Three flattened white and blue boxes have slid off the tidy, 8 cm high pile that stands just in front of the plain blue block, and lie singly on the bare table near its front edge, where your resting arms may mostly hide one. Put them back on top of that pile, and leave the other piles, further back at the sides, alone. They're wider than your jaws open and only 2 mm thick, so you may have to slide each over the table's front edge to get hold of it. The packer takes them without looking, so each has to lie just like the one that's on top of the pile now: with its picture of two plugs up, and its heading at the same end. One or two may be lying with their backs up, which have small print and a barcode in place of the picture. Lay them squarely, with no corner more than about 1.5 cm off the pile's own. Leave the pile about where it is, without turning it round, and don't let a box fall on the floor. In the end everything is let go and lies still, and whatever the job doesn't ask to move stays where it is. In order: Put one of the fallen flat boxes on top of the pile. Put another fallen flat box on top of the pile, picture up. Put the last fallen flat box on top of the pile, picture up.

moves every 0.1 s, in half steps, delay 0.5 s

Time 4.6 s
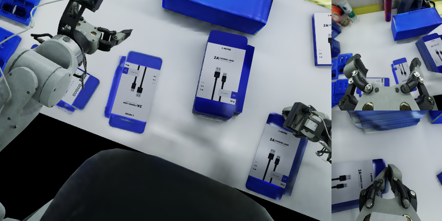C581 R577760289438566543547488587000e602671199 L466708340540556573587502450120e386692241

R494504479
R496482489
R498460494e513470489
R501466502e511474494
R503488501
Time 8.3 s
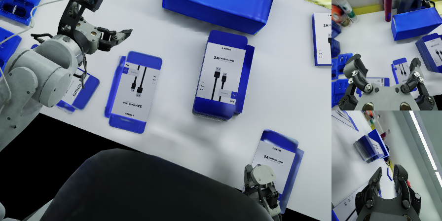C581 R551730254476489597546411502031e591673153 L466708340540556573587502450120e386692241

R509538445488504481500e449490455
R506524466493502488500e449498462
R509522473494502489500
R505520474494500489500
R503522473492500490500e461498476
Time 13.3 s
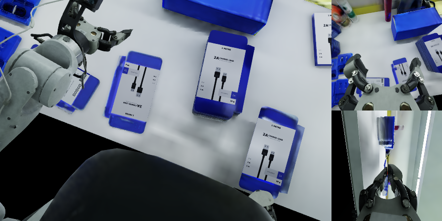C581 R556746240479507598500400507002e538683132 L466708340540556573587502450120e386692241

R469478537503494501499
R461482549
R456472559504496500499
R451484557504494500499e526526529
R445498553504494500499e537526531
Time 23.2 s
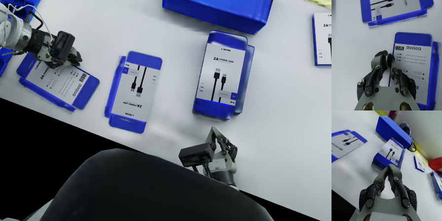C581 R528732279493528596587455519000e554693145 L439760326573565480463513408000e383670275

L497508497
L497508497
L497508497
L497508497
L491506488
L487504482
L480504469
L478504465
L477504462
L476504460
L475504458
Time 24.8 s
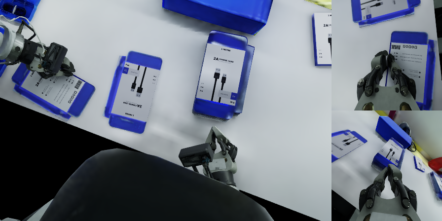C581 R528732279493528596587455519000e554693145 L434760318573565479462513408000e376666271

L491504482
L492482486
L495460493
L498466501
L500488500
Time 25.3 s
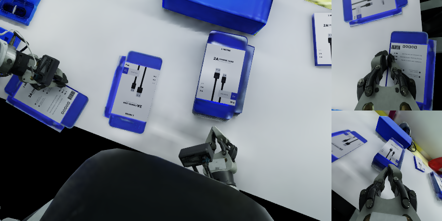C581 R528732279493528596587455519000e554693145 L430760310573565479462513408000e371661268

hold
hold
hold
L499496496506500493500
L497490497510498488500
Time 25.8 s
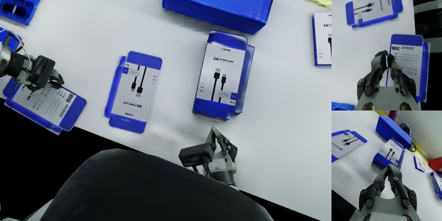C581 R528732279493528596587455519000e554693145 L428755309573566479462513408000e368657266

L491490488516496481532
L490490485521494477532
L484498474521492477524
L484498474523492476506
L483500472524492478500
L480502476524490480500
L476504471526488484500
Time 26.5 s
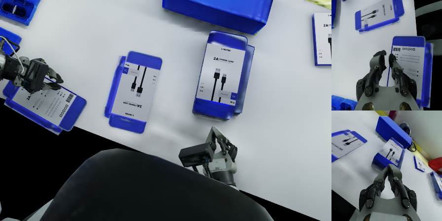C581 R528732279493528596587455519000e554693145 L429753309579560485465524409007e366656264

L476506464528488485500
L471506451527488492500
L468510450522488496500
L472508455516492498500
L478506464513494499500
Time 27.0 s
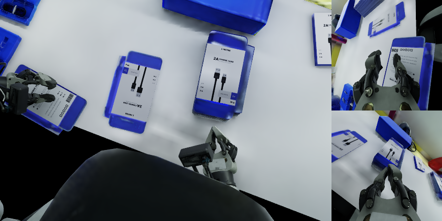C581 R528732279493528596587455519000e554693145 L425751304591541507482553417031e363655258

L482504470511494500500
L486504475509496501500
L488504481507496502500
L490502485505496502500
L492502484504498500500
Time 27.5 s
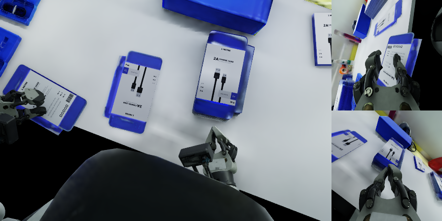C581 R528732279493528596587455519000e554693145 L419752295592532524493571430031e361655254

L492502486504498500500
L491504486506496500500
L493504488
L496504491
L499502496
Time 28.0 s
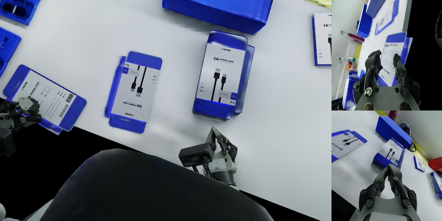C581 R528732279493528596587455519000e554693145 L415752291590531530495576435031e360654252

hold
hold
L482502475514494503500
L464506451527486505500
L473510452515490505500
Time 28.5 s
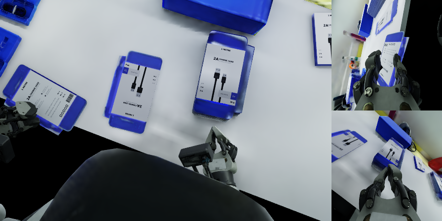C581 R528732279493528596587455519000e554693145 L414753289590530532497578438031e360655250

L479514461515490505500
L478510470528484506500
L477520472531478508500
L473520491534474511500e531558345
L475522503532472511500
L482520509530474512500
L490518512530476512500
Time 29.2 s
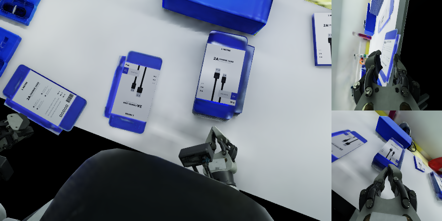C581 R528732279493528596587455519000e554693145 L409754281586525544498589454031e360658242

L490518512528476511500e610580411
L497512520524480506500
L499506532519482504500
L513502536513492501500
L522498535507496497500e543532505
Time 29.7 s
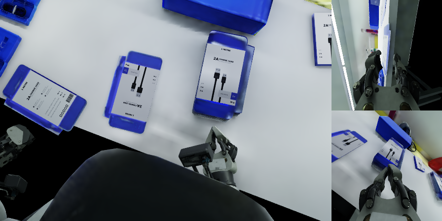C581 R528732279493528596587455519000e554693145 L407759277575518563495598479031e370673211

L520498531505500496500
L516496526506498498500
L508498516504498499468
L505498507502500499468e515508501
L501498504500500500481e513506499
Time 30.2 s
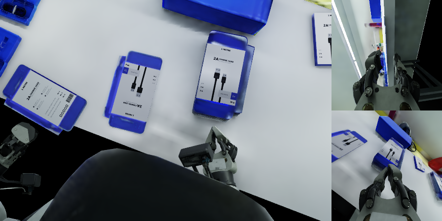C581 R528732279493528596587455519000e554693145 L409762282567510574493599493031e388686200

hold
hold
hold
L503486503496504500499
L509470507491508499499
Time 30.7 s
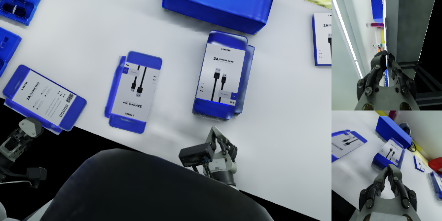C581 R528732279493528596587455519000e554693145 L412762286567507574494600495002e393690201

L526454512485512501499
L542446514482514503499e491466459
L529460508492510501499e501482474
R494498502499496498500 L534466511492508501499
R487496505499492496500 L551470511484512502499
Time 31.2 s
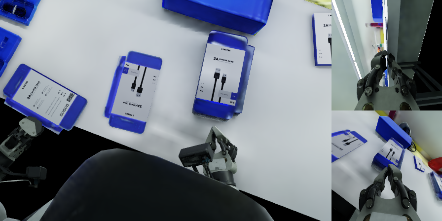C581 R528732279493528596587455519000e554693145 L412760286568509573495600493002e393689199

R485492506498490494500 L560462511485514501499
R481490505499486492532 L562462511486512503499
R479490506501484491532 L564464510484512504499
R478490509499484492524 L568462510484514504499
R476488509498482490506 L569464512484514504499e468484512
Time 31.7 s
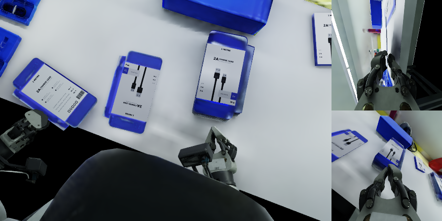C581 R527732279492529595587455521000e554693145 L421752289574519565493598479001e390682193

R472486511501480487500 L569462512485512506499e467486519
R472486511501480487500 L568464510485512506499
R471488509500480489500 L570462510485512506499
R474486510500478489500 L569462512485512506499
R474486510502478489500 L570460514487512505499e478508543
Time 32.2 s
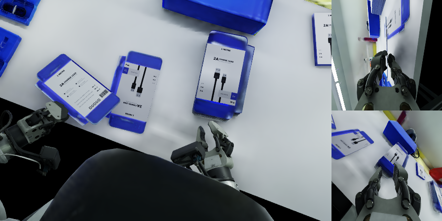C581 R522731280482532593580449533031e558694148 L437744292579531553487593465001e386679191

R475486512502480489500 L568460517488512507499e479514551
R473490513502482489500 L570460514488512509499
R475490514502482489500 L570458516489510506499
R476496516503482490500 L570458514489510506499
R479500519503484490500 L561462515489508506499
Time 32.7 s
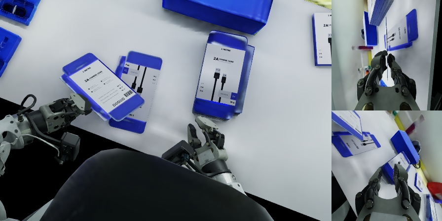C581 R515728282468535588566442547032e563696153 L453736294581543539478585452001e381678197

R482502515502486493500 L552466514493508505499
R488498513500492496500 L537476512497506503499e499512548
R488502513500494496500 L529480508497504503499e493506543
R486506514501492497500 L526484505498504505499
R488506513501492497500 L526482505499504503499
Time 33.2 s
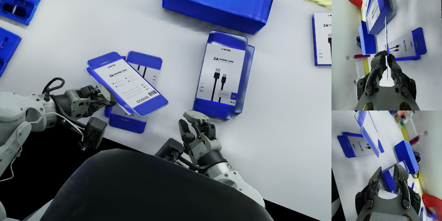C581 R509727285458537583552435556032e567698160 L469729297580554526468576443001e380684210

R492504512501494497500 L521484505498502501499
R493502509 L517488506498502501499e492498531
R496504506501496497500 L512490504e484490532
R494504507 L503496503
R493504509501496497500
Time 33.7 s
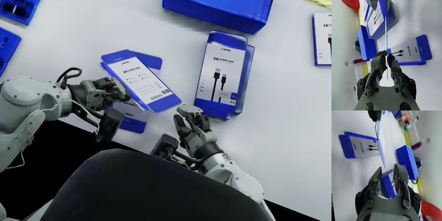C581 R506728288453539579545433559032e568700165 L477725298579558520462571441001e381688220

R491506510501494497500
R493504509 Le478482521
R496502506 Le478482521
R496500501
hold
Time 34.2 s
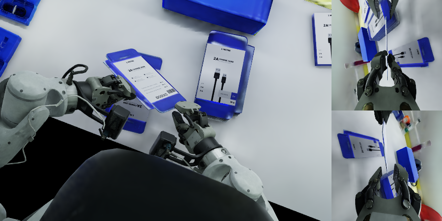C581 R505728290451539578542432560032e568701168 L480723299578559518461570440001e380688225

hold
hold
hold
hold
hold
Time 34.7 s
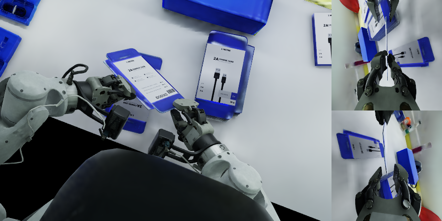C581 R504729292450539577539431561032e568702170 L480723299578559518460570441001e377686227

hold
R500500500500500500469
R500500500500500500469
R500500500500500500481
hold
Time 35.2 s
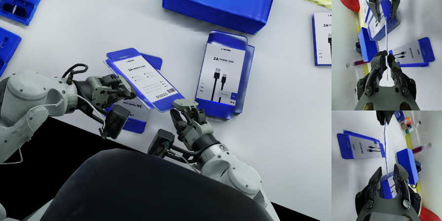C581 R504729292450539577539431561032e568702170 L480723299578559519461570441001e377686228

hold
hold
L499502498498500501525
L499502498498500501525
L501500502500500500518
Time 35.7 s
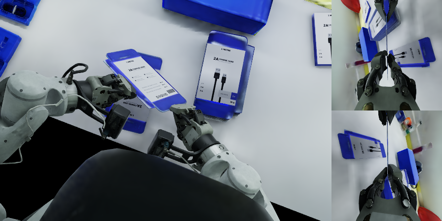C581 R503729291449539577539431561002e568702170 L480722299579559519461571441001e377686228

hold
hold
hold
hold
L490492497
L480484493
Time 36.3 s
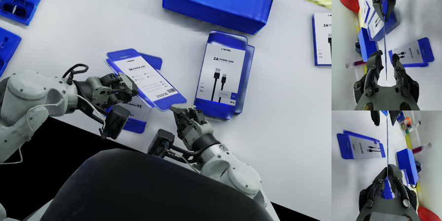C581 R504729292450539577539431561002e568702170 L480723299578559518461570441025e377686228

R502498499498504505499 L462476489
R504496499494508513499 L449474489500498500500e445438491
R505496496492512518499 L437484496500494500500e438422489
R509496495492514518499 L426498498500496504500
R507498495493512515499 L435504499499496503500
R507496495493514520499 L441502501501494502500
R509494495489520528499 L439504502e476452477
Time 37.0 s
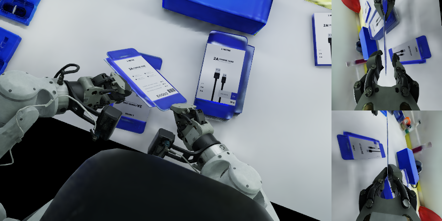C581 R504729292450539577541432561002e567702170 L476720298579559518461570440025e374683226

R512494491488522530499 L460504502e482462492
R512492491488520530499 L485506499
R512494491491520531499
R512494493491520531499
R511498489489518532499
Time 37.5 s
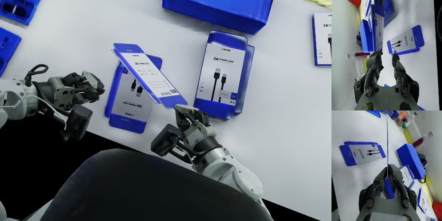C581 R505727291453535581560446559002e562702165 L459717299578559523464571439025e364668221

R514498491491518531499
R514500491491520531499
R514502491491520531499 Le493488505
R514502491491518533499 Le492486507
R514502491493518533499
